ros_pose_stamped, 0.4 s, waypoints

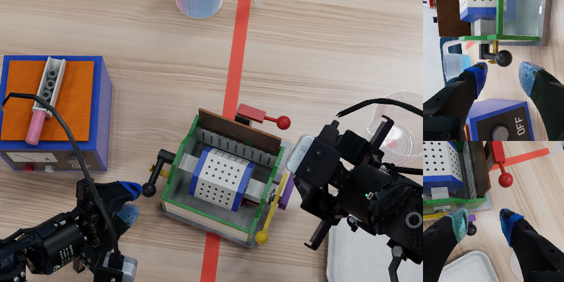R 316 -100 142, 51 54 -67, 86 -40 33, 31. L 255 105 75, 65 -61 -45, -49 12 -86, 33. Camera 57 -20 913, 33 4 -94, 13 -99 0
right_pose: {position: {x: 0.3164, y: -0.0997, z: 0.1419}, orientation: {x: -0.734, y: -0.544, z: -0.399, w: 0.074}}
right_gripper: {position: 0.0310}
left_pose: {position: {x: 0.2547, y: 0.1047, z: 0.0751}, orientation: {x: -0.433, y: 0.735, z: -0.502, w: 0.144}}
left_gripper: {position: 0.0331}

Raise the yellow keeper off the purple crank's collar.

right_pose: {position: {x: 0.2474, y: -0.1090, z: 0.1147}, orientation: {x: -0.607, y: -0.641, z: -0.465, w: -0.064}}
right_gripper: {position: 0.0322}
left_pose: {position: {x: 0.2547, y: 0.1047, z: 0.0751}, orientation: {x: -0.432, y: 0.735, z: -0.503, w: 0.143}}
left_gripper: {position: 0.0319}
